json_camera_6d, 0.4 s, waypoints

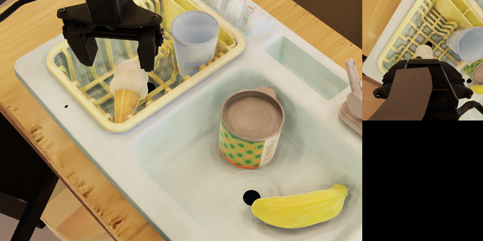R -64 -68 591, 9 56 82, 98 10 -17, 52. Camera 528, 0 -58 -82
{"arm": {"position": [-0.064, -0.068, 0.591], "rotation": [0.179, -0.820, 0.544, 0.980, 0.100, -0.172], "gripper": 0.052}}

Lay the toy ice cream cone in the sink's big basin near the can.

{"arm": {"position": [-0.055, -0.041, 0.631], "rotation": [0.181, -0.821, 0.541, 0.979, 0.101, -0.175], "gripper": 0.052}}
